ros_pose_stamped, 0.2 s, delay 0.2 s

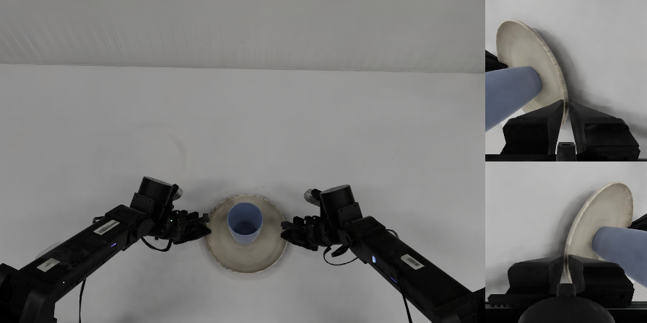R 281 -93 25, 15 64 -75, 1 76 65, 7. L 283 97 28, 14 -64 -75, -2 76 -65, 7. Camera 12 -10 881, 48 3 -88, 4 -100 -1
right_pose: {position: {x: 0.2810, y: -0.0932, z: 0.0249}, orientation: {x: 0.032, y: 0.936, z: 0.345, w: 0.068}}
right_gripper: {position: 0.0067}
left_pose: {position: {x: 0.2831, y: 0.0968, z: 0.0281}, orientation: {x: -0.035, y: 0.935, z: -0.346, w: 0.064}}
left_gripper: {position: 0.0066}

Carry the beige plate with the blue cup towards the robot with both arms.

right_pose: {position: {x: 0.2827, y: -0.0933, z: 0.0196}, orientation: {x: 0.030, y: 0.935, z: 0.344, w: 0.074}}
right_gripper: {position: 0.0000}
left_pose: {position: {x: 0.2848, y: 0.0967, z: 0.0225}, orientation: {x: -0.032, y: 0.935, z: -0.347, w: 0.070}}
left_gripper: {position: 0.0000}
